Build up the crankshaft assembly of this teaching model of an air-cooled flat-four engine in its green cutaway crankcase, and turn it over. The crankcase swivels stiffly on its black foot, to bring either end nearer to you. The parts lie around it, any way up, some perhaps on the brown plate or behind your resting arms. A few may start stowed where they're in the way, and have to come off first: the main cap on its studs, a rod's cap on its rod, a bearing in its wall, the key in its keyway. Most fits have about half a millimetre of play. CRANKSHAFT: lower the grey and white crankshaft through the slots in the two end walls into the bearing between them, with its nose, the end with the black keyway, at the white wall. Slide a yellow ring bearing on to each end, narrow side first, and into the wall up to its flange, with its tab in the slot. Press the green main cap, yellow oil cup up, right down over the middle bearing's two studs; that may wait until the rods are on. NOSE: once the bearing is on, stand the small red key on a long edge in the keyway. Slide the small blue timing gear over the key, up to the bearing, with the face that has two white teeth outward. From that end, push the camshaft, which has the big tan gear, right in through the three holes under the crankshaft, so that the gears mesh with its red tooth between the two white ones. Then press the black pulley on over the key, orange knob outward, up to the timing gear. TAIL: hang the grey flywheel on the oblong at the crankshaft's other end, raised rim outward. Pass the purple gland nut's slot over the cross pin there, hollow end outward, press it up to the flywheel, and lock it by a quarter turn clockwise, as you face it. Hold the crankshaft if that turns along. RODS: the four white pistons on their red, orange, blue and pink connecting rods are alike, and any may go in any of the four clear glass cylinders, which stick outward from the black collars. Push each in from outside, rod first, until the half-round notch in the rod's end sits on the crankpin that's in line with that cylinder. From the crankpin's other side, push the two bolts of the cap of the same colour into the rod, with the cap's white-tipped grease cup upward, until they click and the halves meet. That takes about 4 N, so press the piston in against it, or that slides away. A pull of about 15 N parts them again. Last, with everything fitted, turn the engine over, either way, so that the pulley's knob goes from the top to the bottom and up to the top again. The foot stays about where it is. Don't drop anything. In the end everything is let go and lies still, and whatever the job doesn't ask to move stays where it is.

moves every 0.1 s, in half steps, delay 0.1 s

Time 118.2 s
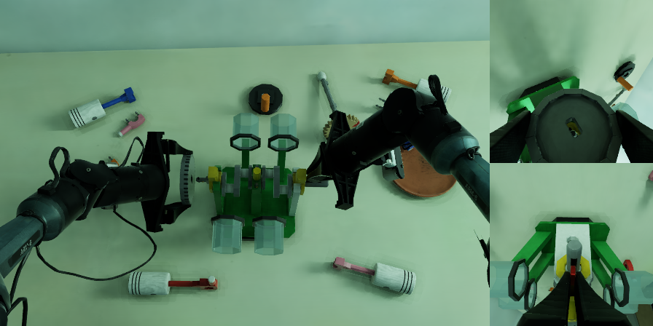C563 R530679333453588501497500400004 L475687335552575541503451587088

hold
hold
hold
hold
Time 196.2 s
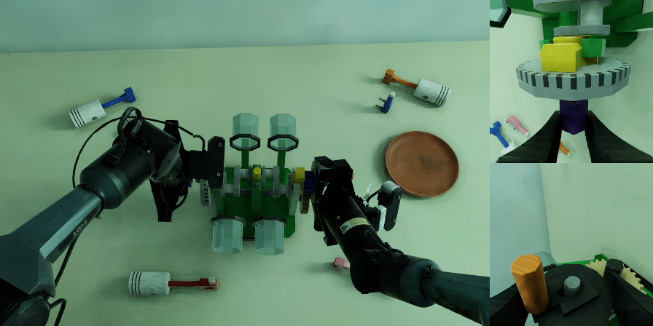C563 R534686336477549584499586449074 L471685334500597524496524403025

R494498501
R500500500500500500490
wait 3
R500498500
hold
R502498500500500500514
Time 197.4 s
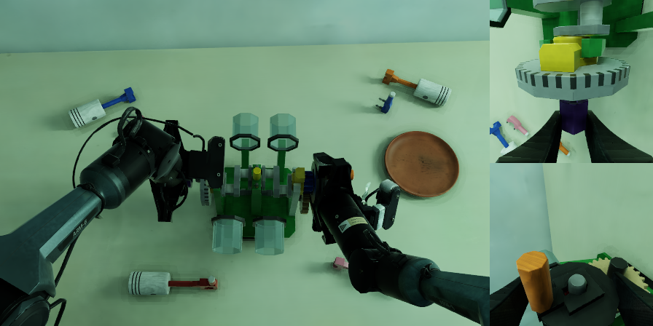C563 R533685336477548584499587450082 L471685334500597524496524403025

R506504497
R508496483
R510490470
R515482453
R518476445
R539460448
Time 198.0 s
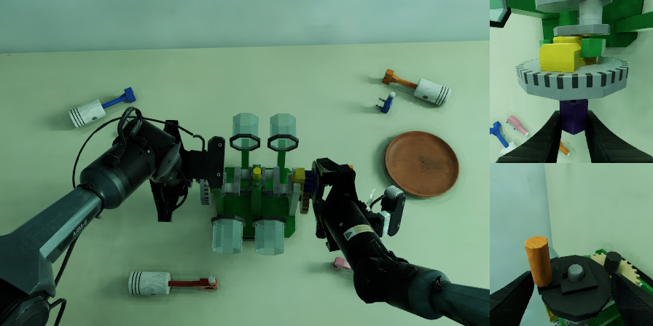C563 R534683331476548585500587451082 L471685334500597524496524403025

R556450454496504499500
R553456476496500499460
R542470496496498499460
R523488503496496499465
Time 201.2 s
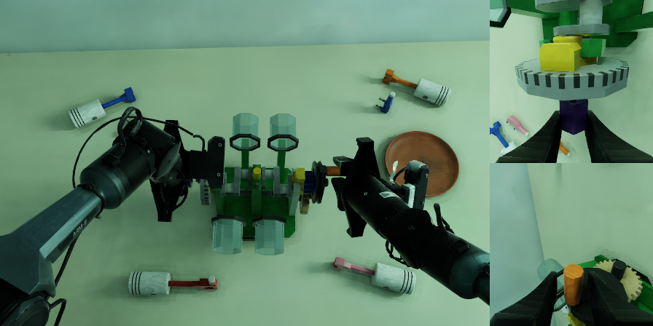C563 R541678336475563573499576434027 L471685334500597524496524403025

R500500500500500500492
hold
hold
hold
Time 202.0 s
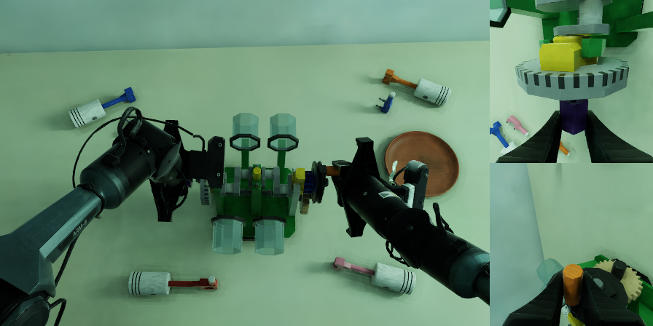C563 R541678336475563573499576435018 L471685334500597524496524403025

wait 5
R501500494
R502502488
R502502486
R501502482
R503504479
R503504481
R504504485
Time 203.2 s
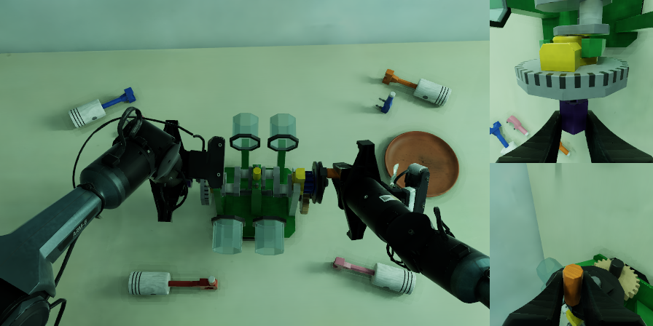C563 R541678334475563574499576435018 L471685334500597524496524403025

R502504488
R503504490
R503504490
R503504490
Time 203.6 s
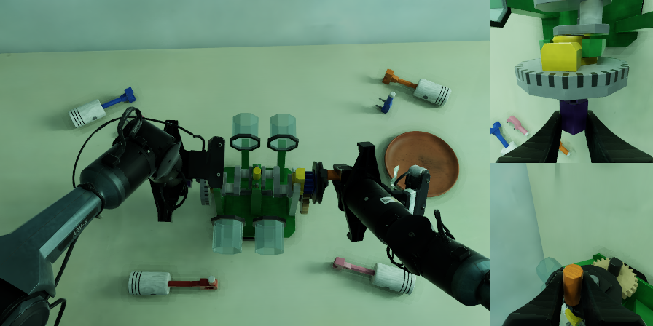C563 R541678334475563574498576435018 L471685334500597524496524403025

R503504492
R501504496
R502504498
hold
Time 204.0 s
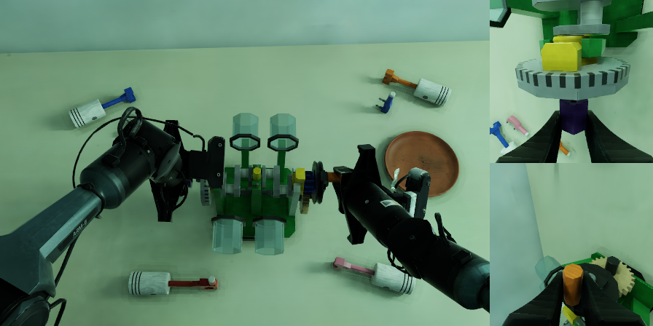C563 R541678333475563574499576435018 L471685334500597524496524403025

hold
hold
L504498501486498502490
L508496501472496504490
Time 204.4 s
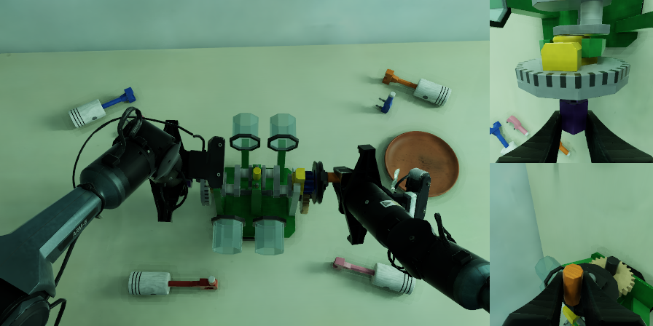C563 R541678333475563574498576435018 L472685334499597523496523403025

L506496499476496503490
L503500493486498500490
L499502494494498499490
hold
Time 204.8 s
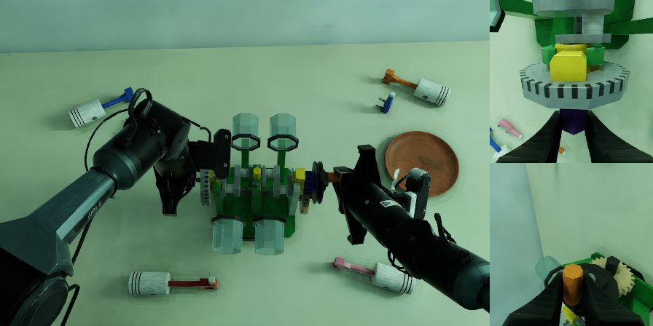C563 R541678333475563574499576435018 L473684334497599513496513401025

hold
hold
hold
hold
hold
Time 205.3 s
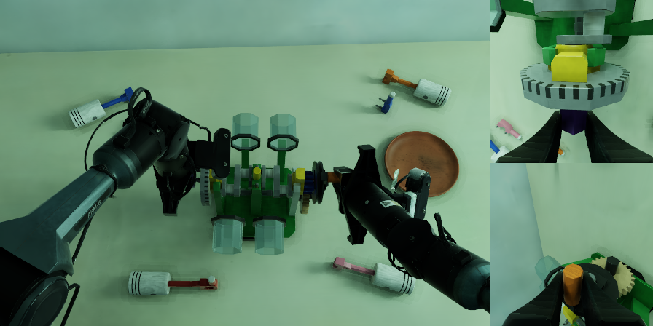C563 R541678333475563574499576435018 L473684334497599513497513401025

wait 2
L500500500496500501490
L502500500492500499490
L504500497492500499490
L506500497
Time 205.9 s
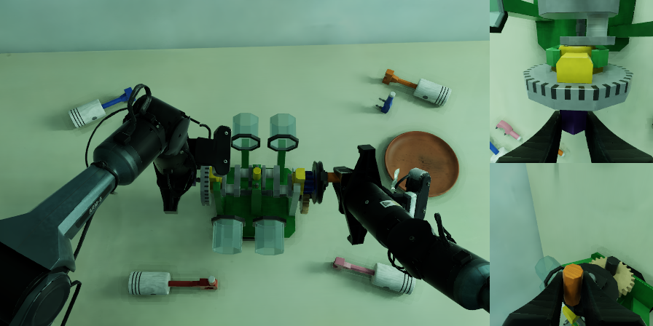C563 R541678333475563574499576435018 L473684334498599511498511401025

L507500495
L510500497
L514500498
L518500497
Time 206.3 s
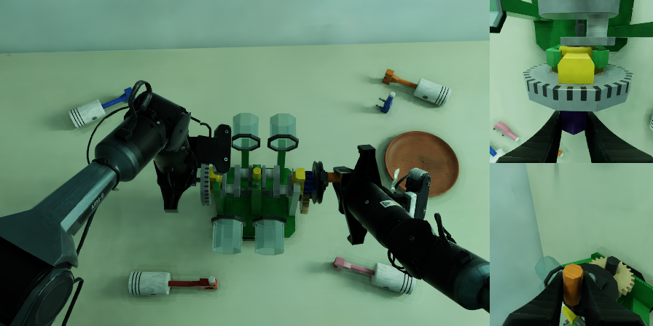C563 R541678333475563574499576435018 L473684334497600509498509400025

L520500497
L524500497
L530500496
L532500495
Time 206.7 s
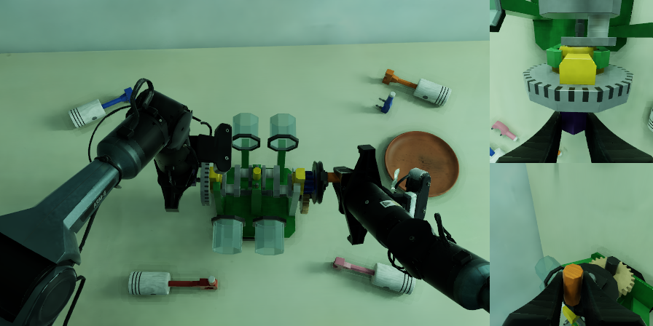C563 R541678333475563574499576435018 L473684334496600508499508400025

L536500495
L542500496
L544500496
L542500496503502495490
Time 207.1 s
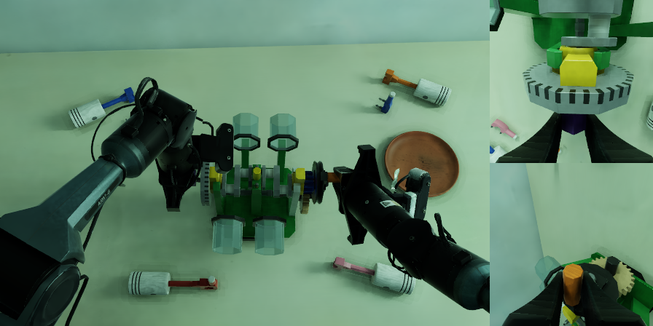C563 R541678333475563574499576435018 L473684334494600507499507400025

L542500496503502493490
L542500496503504493490
L542500496503504492490
L542500496503504492490
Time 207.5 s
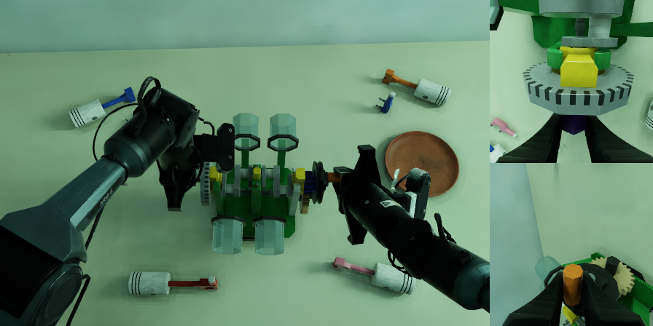C563 R541678333475563574499576435018 L473684334493600507500507400025

L542500496505504491490
L542500496505504491490
L542500496503504492490
L538502495503504492490
L530500496503504492490
L525502494503504492490
L519502493503504492490
L515502494503504492490
L507498495503504492490
L500498498503504493490
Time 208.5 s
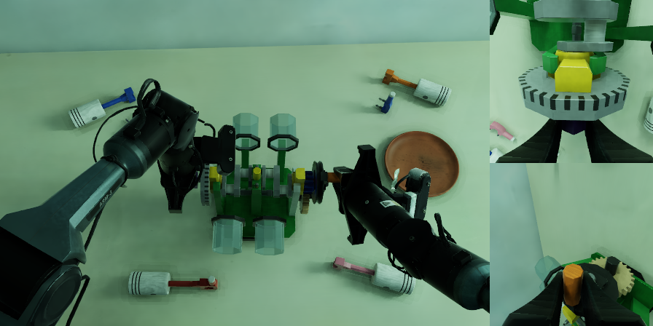C563 R541678333475563574499576435018 L474685334495600506499506400025

L495498497
L497498494
L499498494
L501498496
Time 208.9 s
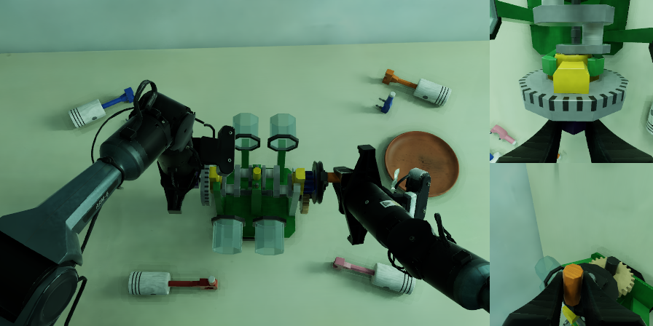C563 R541678333475563574499576435018 L475685334497600507498507400025

L503496495
L510496497502500498490
L514496498
L514496500
L518496499
L524496499
L522496499
L522496499
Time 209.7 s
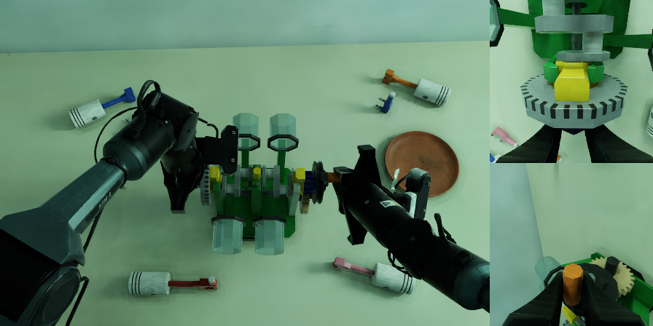C563 R541678333475563574499576435018 L476685334498600507497507400025

L526496500
L526496500
L532496499
L538496500505502495490
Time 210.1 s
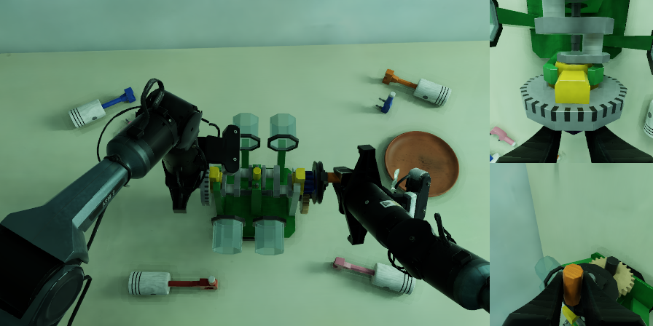C563 R541678333475563574499576435018 L476685334496600506498506400025

L538496500505502495490
L538496499505504493490
L530496500503502493490
L528496500503502493490
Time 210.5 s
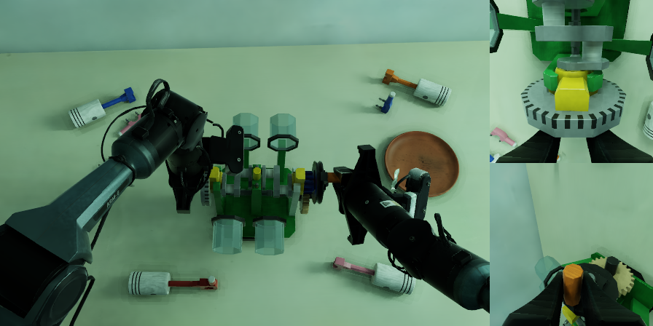C563 R541678333475563574499576435018 L478685333496600506498506400025

L528496500505502493490
L528496500505502493490
L528496500503502493490
L528498500503502493490
L528496500505502493490
R500498514 L518498501518502495490
R502498526 L508500503532500495490
R503500534 L510500503544502496490
R505504536 L510498503550502497490
R505512532498504500490 L510498503550502497490
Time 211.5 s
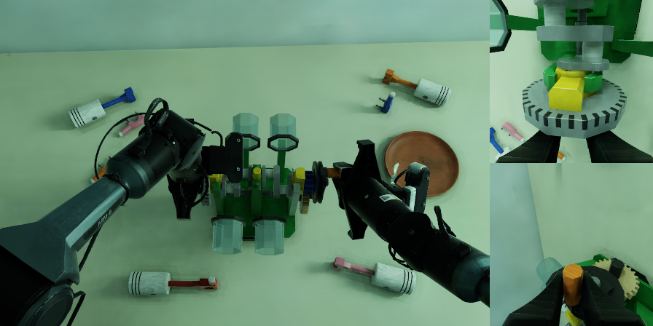C563 R541678335475563574500576435018 L478685333497598521499521402025

R506518529 L510498503552502497490
R505526523496504499490 L510498503550502497490
R507532519494502499490 L510500503546502497490
R506530513493502497490 L510500501536504497490
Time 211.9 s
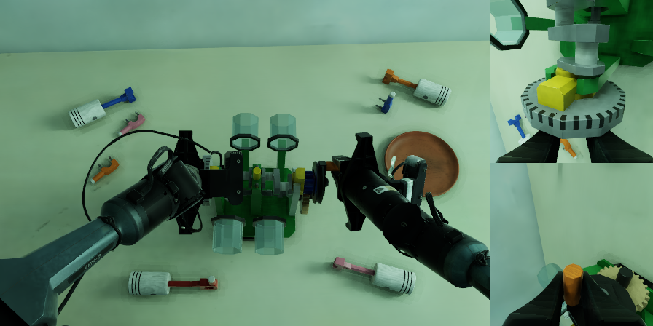C563 R541680339475563573499576435018 L478685334496588547499547412025

R507530505493502497490 L510500501528504496490
R506530501493500497490 L510498501522504497490
R506532499492500497490 L510498501520504497490
R506534497492500497490 L510500499520506497490
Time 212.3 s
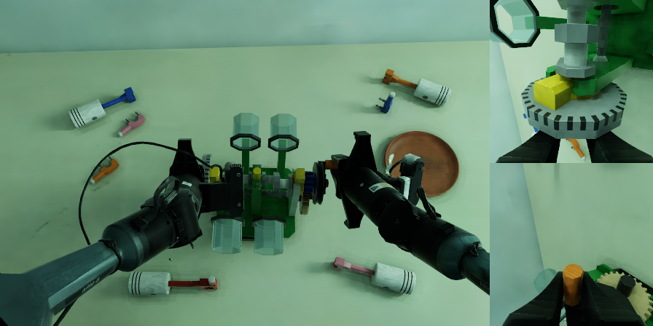C563 R542682341476564573498575434018 L478685334496580560500560420025

R508538497490500497490 L510500501520506497490
R507538495490500497490 L510498501518506497490
R507536495490500497490 L510498501512508498490
R507534495490502497490 L508498503506508499490
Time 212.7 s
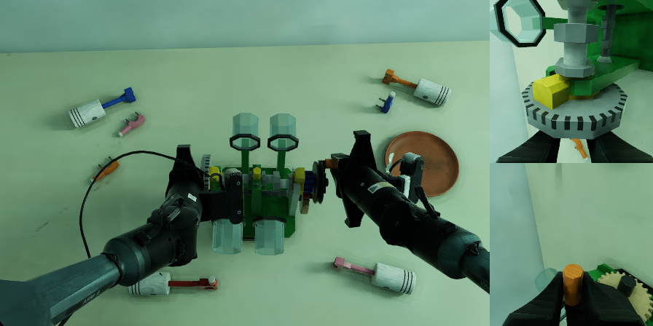C563 R542682341475563573499576435018 L478685333496574567501567426025

R507534495490502497490 L510498503504508499490
R507534495490502497490 L510498503504508499490
R507534493490502497490 L508498503502508500490
R507534493490502497490 L508498503502508500490
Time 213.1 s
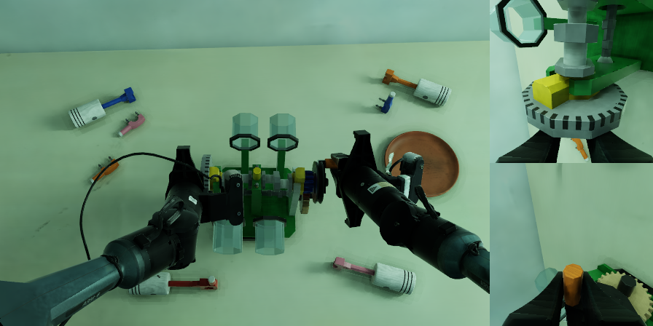C563 R542682341475563573500576435018 L478685333496574568501568426025

R507534495490502497490 L510498503502508500490
R507534493490502497490 L510498503502508500490
R503514495494502499490 L508496501502504500490
R502492498498502500490 L506496501500502498490
R502498498 L506496501500502498515
R502504498 L506496501502502498515
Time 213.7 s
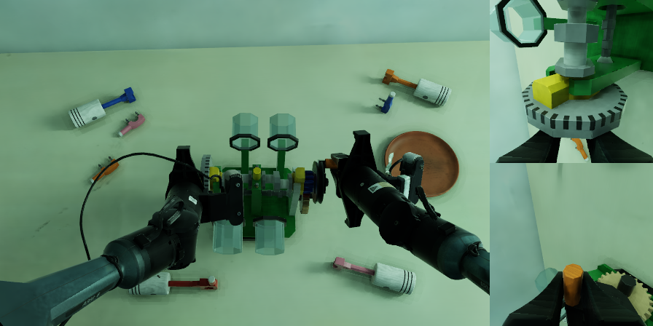C563 R542682341476563574500576435018 L478685333496574567501567426026

R502504500 L506496501502502498512
R502504500 L502496500
L502496502
R502504500
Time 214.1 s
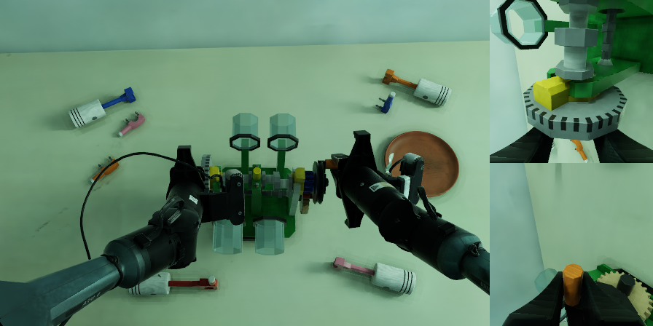C563 R542682341476564573499575434018 L478685333497574567501567426039

R502504500 L499492494
L498488488500500502500
R501500496 L499476476
R501496492 L497470466
R500494488 L497470466
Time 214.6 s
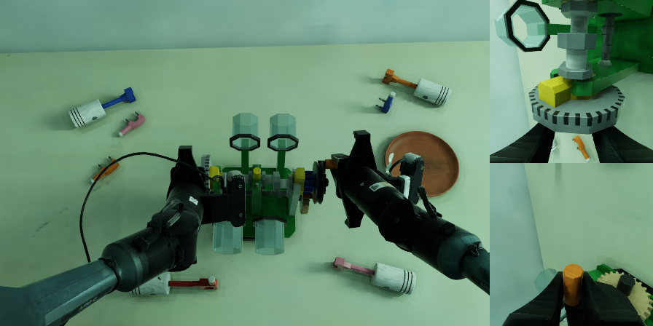C563 R542682341476564573499575434018 L479682332498573568500568427039

R502490484 L495482477
R501486478 L494494485
R501488476 L493500491
R498492474 L493500493
